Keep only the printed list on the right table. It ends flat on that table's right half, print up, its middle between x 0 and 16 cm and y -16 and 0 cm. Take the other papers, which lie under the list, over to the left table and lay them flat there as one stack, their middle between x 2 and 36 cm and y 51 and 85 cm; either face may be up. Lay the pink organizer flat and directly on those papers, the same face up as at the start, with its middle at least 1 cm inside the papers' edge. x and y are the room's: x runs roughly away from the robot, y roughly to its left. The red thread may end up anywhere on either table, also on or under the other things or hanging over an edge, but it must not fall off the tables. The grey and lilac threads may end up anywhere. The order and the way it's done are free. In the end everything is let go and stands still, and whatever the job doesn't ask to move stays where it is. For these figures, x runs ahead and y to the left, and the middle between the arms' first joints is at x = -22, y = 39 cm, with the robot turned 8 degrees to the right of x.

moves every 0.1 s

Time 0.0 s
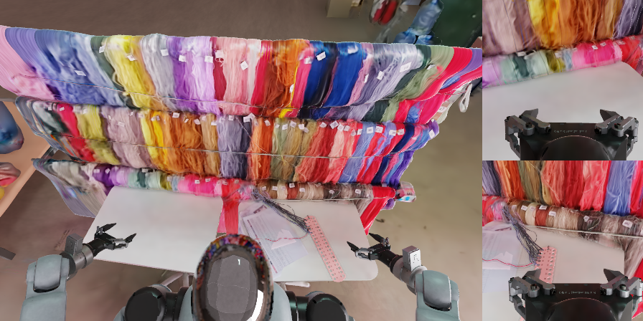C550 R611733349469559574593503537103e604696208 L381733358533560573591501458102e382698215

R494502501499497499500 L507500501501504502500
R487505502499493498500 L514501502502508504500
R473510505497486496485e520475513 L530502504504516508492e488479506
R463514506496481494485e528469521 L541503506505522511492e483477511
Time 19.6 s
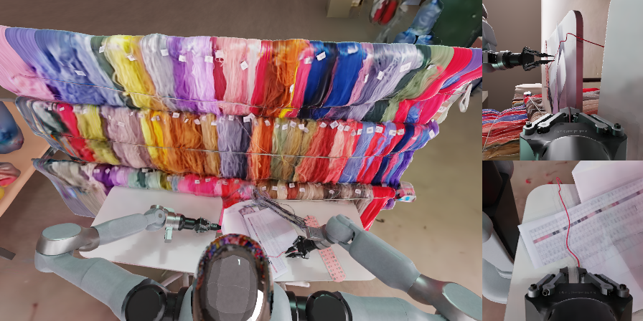C550 R544768340447585497494500600014e637681273 L477757367596529501471596500003e359677313

R501502500 L461486496500498491500
R501502500 L459487494500497492500
R501502500 L458488494500496493500
R501502500 L459488493500495493499e492500469
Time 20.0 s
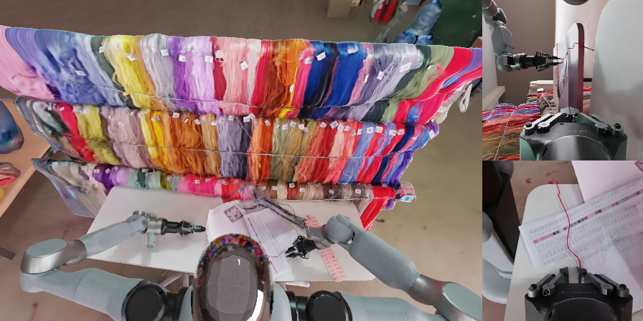C550 R544768340447585497494500600014e637681273 L460754363598520504480598499002e355679298

R501502500 L461489489501489495499e490505446
R501502500 L463490486501483496499
R503498500 L468488478501477496499
R506495500 L472488475501474497499
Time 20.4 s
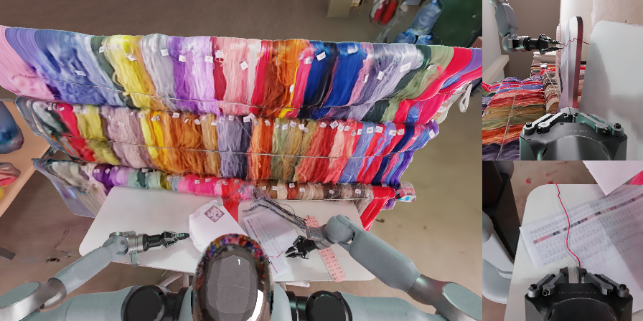C550 R545768340448585496494500600014e637681272 L443754356594518530483598494002e354682267

R513487502500504500505 L472488475501473497499
R517480506501507501500 L471488479502474498499
R523476512502517504515 L467493484501476499499
R528476515502525506513 L464497486500479500499
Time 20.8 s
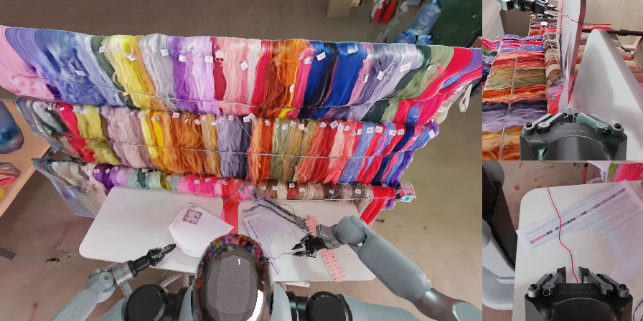C550 R553762342445583505510500599024e635682260 L429754347577518561486598488002e365682233

R533477516503531507524 L463499491501481500499
R534478517504533507518e479518435 L464500493501483501499
R535483512504534507525e472520433 L474500495500488500499
R535488508505534507517 L482498497500491500499
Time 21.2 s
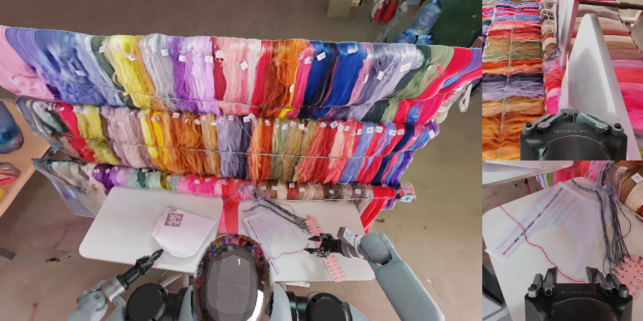C550 R567755349447577536555499584052e626688234 L417755344563520575488598485002e373679221

R536496501506533507523 L492496500501496500499e512506487
R536500496507533506515 L497496501e509508490
R535502494507532506521e450502445 L499495503
R533502494507530506514e453497455 L499496502
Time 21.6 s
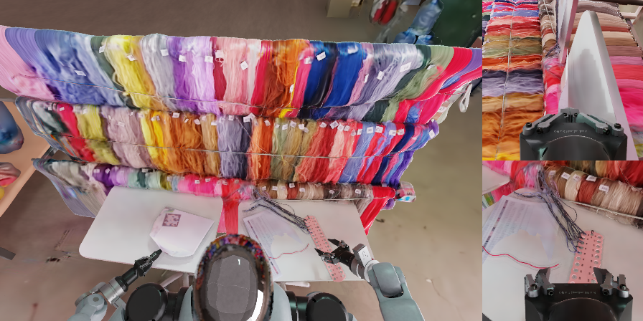C550 R583755349465568564587497550076e608692211 L416756344561520576488598485002e376680218

R524504493504522504513 L499496502
R514502495503515504507 L499495502
R504499499502507502500e491496493 L499496502
R501498501e500494499 L499497502
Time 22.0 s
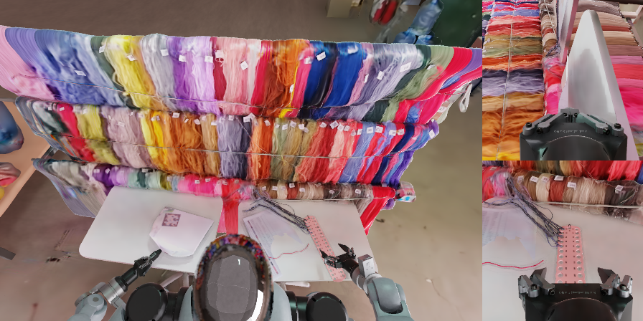C550 R589756347476565572595499532085e599692204 L415755344561519577488598485002e376681218

R498498500 L500497501
R499497501 L500498501
R499498501
R499498501
R500498501
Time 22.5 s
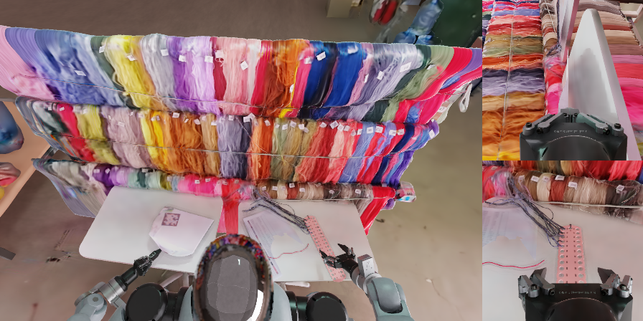C550 R589756347476565572595499533085e600691204 L415755344561519577488598485002e376681218

hold
hold
hold
hold
R499505502 L500503500498500502514
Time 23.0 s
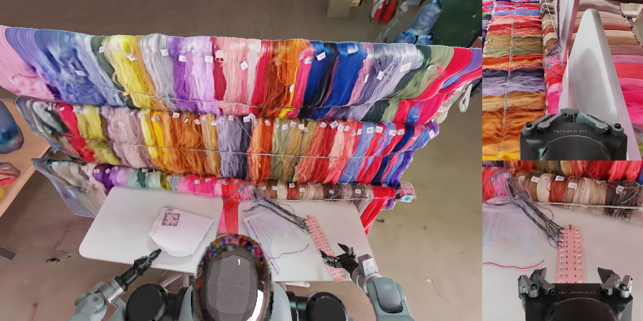C550 R589756347476565572594499533085e600691204 L415755344561520577487598485002e376680218

R498510505 L500505500496500503505
R498519508500501500500 L500509499491500507506
R498525510e520497515 L500513499488500510500
R497523509499501501500e520495515 L503512499488500510508e508494492
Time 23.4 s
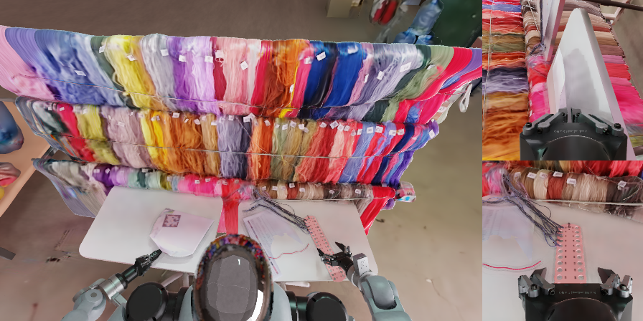C550 R588762351477564573595499532085e605692208 L415760344558536573477593472008e376675218

R496521505 L502512499488500510507e509501491
R498515503 L501508499490500508508
R499511503 L500506498491501508505
R501507502 L495506492492501507500e508501492
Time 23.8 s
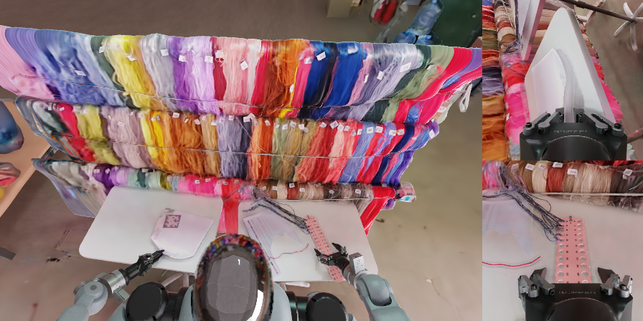C550 R587767352476565572595500531085e609692211 L414764343552554566467584458016e379673216

R501504501 L492503489493501506500e514505486
R501502500500501499487e503494502 L487498487494498503500
R501501500500501499487e503493502 L487494485494497502500
R498501498500500500471 L485488481492491497500e524487482
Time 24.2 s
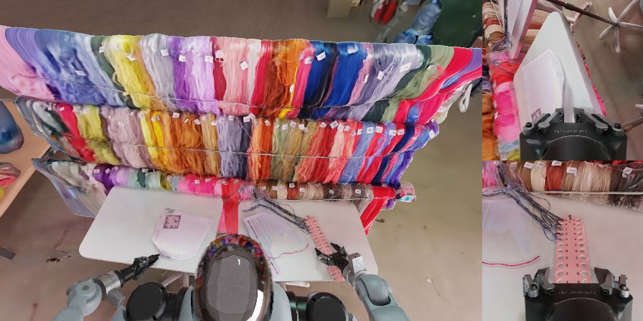C550 R587768353477565572595499531072e610691212 L410762338548561563466579449016e384671211

R500500500500500500478 L485480482490486492500e529485480
R501501500500500500478 L486475484489483488522
R501501499500500500488 L488473484487482486522
R501501499500500500488 L488474484485483485540e526491486
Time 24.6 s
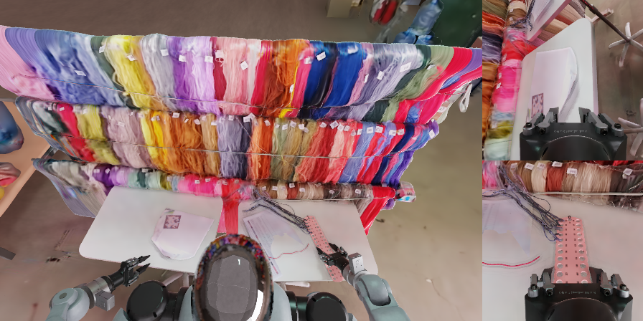C550 R587768353477565573595499531059e610690212 L404752331545563563497572430039e394662206

R500501499500500500488 L490472487486484485532e524503486
L490472490487485485540
L489475489487485486533
L490484491490489490532e510505494
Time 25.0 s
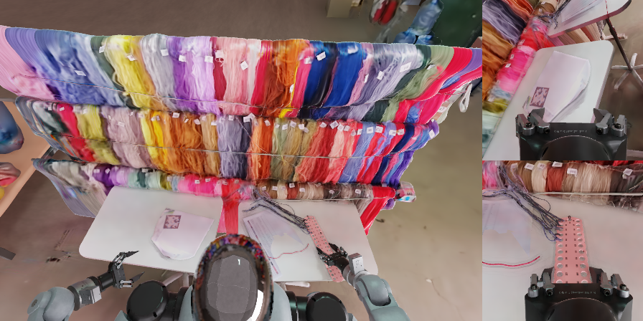C550 R587768353477565573595499531059e610690212 L401741327546565561527555421087e401662202

L491490494493492494519e507510494
Re503495502 L495495498497496497509
Re503495502 L496499499
L497501499
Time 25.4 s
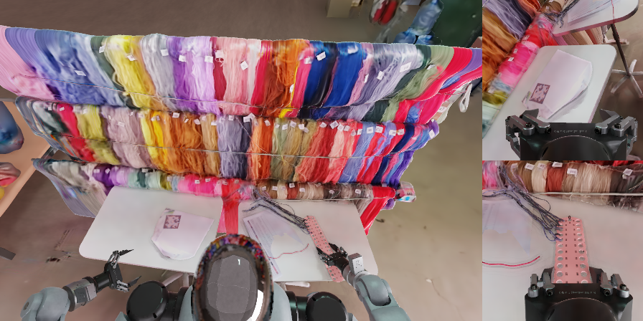C550 R587768353477564573595499531059e610689212 L400739326546565560533551420101e402664201

L498501499
L498501499
L498501499
hold
hold
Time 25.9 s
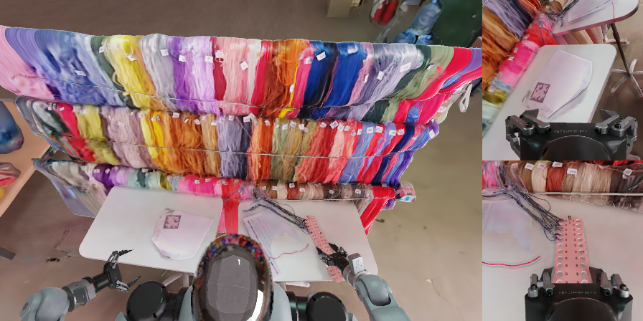C550 R587768353477564573595499531059e610689212 L400739326546565560533551420101e402664201

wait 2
R500495501
R499490501
R491482505500496500490
R483475509501491500490
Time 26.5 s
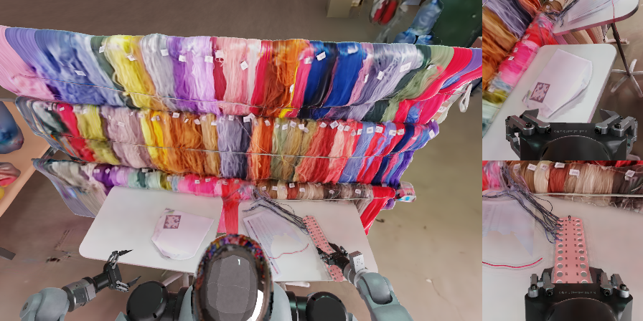C550 R585765353474566571594500534059e612688214 L399739326546565560533550420101e402664201

R468475515502482500490
R458480517502475500490
R453484519502471500490
R452484521502470499490
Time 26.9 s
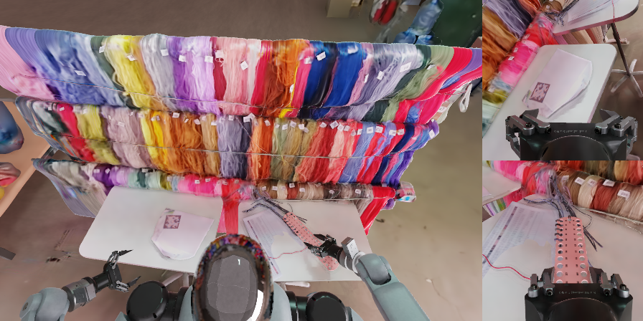C550 R568759358451566557576501565059e623687229 L399739326546565560533550420101e402664201

R448485520502471499490
R446486519502473500490
R441490513502479500490
R436493509502483500490
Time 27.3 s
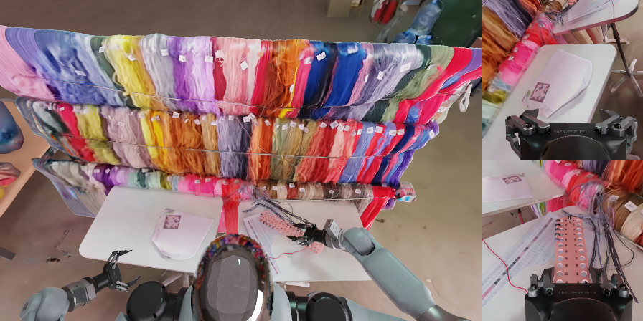C550 R546755364435566539551500586059e634683257 L399739326546565560533550420101e402664201

R430495502501485501490
R429495501501486501490
R429495500501487500490
R429496499501487500490
